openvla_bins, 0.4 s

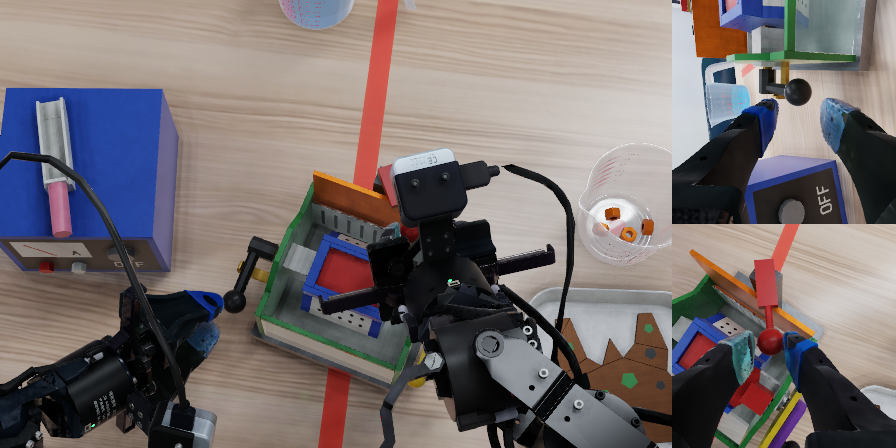R 59 5 819, -15 -40 90, 97 -22 6, 17. L -100 74 866, 69 -40 60, -18 72 68, 28. Camera 913, 0 -33 -94

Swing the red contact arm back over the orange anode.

112 128 127 128 135 153 13 128 128 128 128 128 128 78
